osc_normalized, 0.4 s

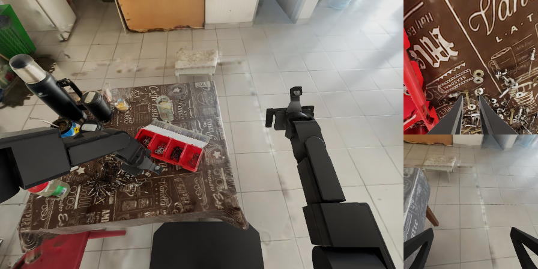R 612 -267 188, 83 -8 -55, -2 -99 13, 99. L 457 256 33, 1 1 -100, -91 42 -1, 20. Base. Camera 219 25 704, 50 0 -87, 0 -100 0

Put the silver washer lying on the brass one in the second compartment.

[0.000, 0.000, 0.000, 0.000, 0.000, 0.000, -0.98, -0.059, -0.009, -0.044, 0.006, 0.017, -0.013, 0.58, 0.000, 0.000, 0.000]
